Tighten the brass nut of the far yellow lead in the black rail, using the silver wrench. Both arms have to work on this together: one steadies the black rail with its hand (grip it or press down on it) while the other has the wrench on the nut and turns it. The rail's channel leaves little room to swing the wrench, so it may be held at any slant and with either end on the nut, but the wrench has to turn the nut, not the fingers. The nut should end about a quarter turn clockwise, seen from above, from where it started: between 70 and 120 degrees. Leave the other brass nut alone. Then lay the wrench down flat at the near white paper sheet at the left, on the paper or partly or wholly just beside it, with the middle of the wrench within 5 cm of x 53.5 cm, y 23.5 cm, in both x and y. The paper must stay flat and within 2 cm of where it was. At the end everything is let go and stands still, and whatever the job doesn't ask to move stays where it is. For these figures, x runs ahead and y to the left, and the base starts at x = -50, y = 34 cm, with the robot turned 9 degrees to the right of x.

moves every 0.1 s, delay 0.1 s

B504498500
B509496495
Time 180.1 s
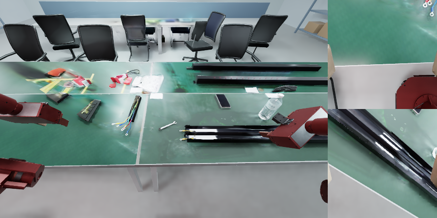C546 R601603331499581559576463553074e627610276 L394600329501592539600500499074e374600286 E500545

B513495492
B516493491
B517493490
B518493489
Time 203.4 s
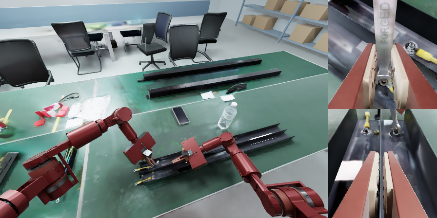C545 R514669323412540473471500596002e589624274 L489667320554573458438500421009e410601293 E500545

hold
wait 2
L501496499
L502493497
L502487497
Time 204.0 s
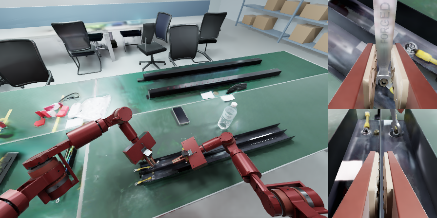C545 R514669323412540473471500596002e589624274 L489666319554573458438500422009e409601293 E500545

L501482498
L500475500
L500469500
L495471504503502501491
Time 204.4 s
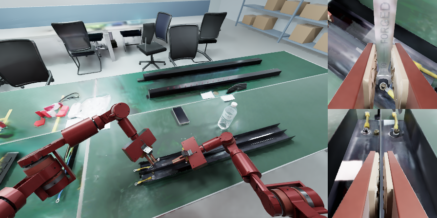C545 R514669323412540473471500596002e589624274 L490655319554573458438500421009e406598295 E500545

L490475509505504502491
L476487520510508504491
L463497530516512506491
L460500533518513508491
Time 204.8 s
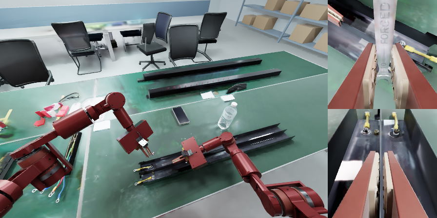C545 R514669323412540473471500596002e589624274 L480649327544582464429508430009e402592298 E500545

L460501533517514508491
L459502533517514508491
L458504533518513508491
L458506534516512507491
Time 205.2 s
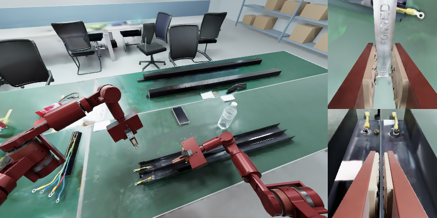C545 R514669323412540473471500596002e589624274 L462650341527594481414515452009e398587300 E500545

L458508535515512507491
L458510535515511506491
L457511536514510506491
L456513537514510506491
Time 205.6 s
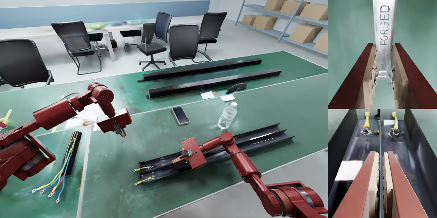C545 R514669323412540473471500596002e589624274 L443654357516599500405515472009e390586299 E500545

L457514536514511506491
L456514536514511506491
L456514537514510506491
L455515538514510506491
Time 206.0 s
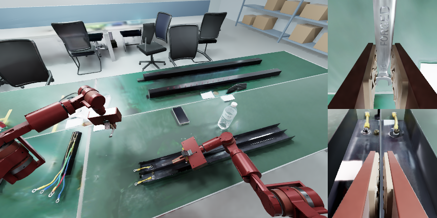C545 R514669323412540473471500596002e589624274 L424660374509598519401510492009e384587297 E500545

L456515538514511506491
L458516535513510506491
L460517533512509506491
L478518519507504503491
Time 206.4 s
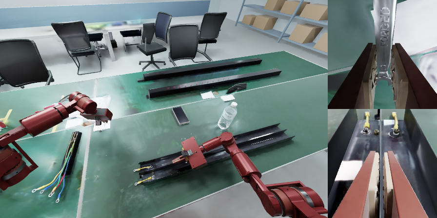C545 R514669323412540473471500596002e589624274 L406667390505592538401501511009e381590295 E500545

L494520505
L500517500
L501513499
L501509500e504497503
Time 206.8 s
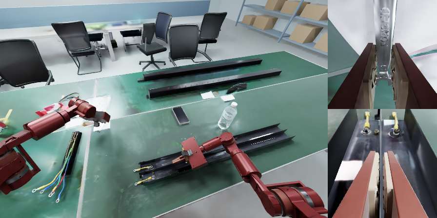C545 R514669323412540473471500596002e589624274 L403674391504592540401500510009e383593295 E500545

L501506500e502495503
hold
hold
hold
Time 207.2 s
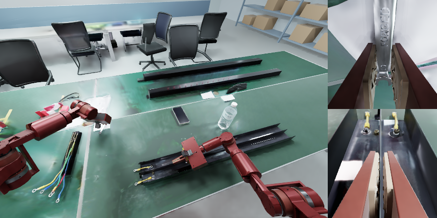C545 R514669323412540473471500596002e589624274 L404676391504592539401500511009e383592295 E500545

hold
R500500500500500500524 L500500500500500500525
R500500500500500500524 L500500500500500500525
R500500500500500500507 L499500500499500500508
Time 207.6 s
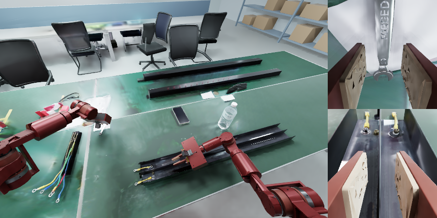C545 R514669323412540473471500596025e589624274 L404676391504592539401500511034e384592295 E500545

hold
hold
hold
R502494501 L500493500
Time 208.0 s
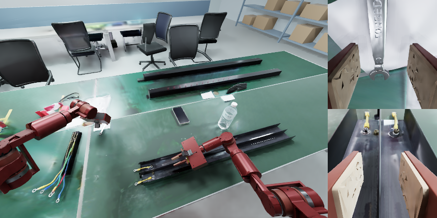C545 R514669323412540473471500596025e589624274 L404675391504592539401500510034e383591295 E500545

R504489501 L500486500
R509481502 L499476496
R513474504 L498469491
R519472506 L496466484
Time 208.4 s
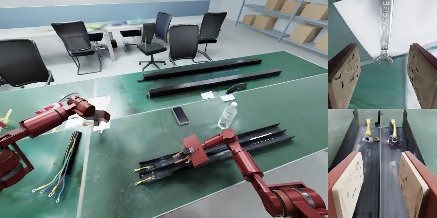C545 R517661324413541473471500596025e591625274 L404666389504592539401500511034e376589294 E500545

R525472507 L496466477
R520481506 L495475482
R512488504 L496484489e483490495
R506494502 L499492495e491493498
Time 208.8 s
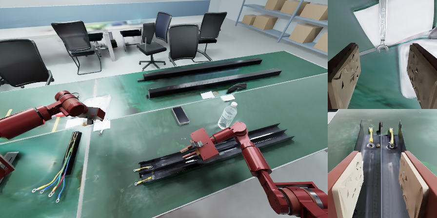C545 R525653326413540473471500596025e595624275 L403655381504592539401500511034e366585291 E500545

R502498501 L499497500
L499500500
hold
hold
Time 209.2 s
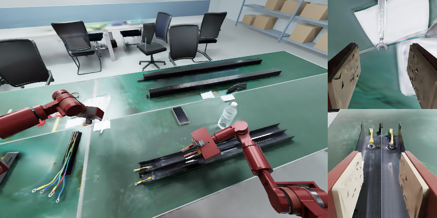C545 R525652326413540473471500596025e595624275 L403654381504592539401500511034e364584291 E500545

hold
hold
hold
hold
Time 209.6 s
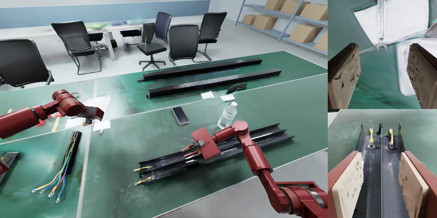C545 R525652326413540473471500596025e595624275 L403654381504592539401500510034e364584291 E500545

hold
hold
hold
hold
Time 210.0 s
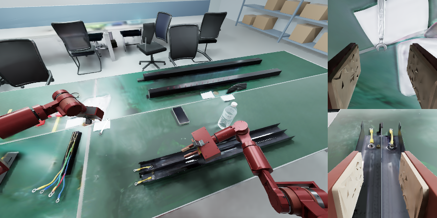C545 R525652326413540473471500596025e595624275 L403654381504592539401500510034e364584291 E500545

hold
hold
hold
hold
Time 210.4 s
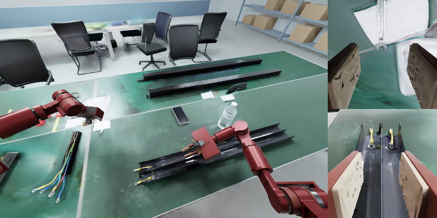C545 R525652326413540473471500596025e595624275 L403654381504592539401500510034e364584291 E500545

done
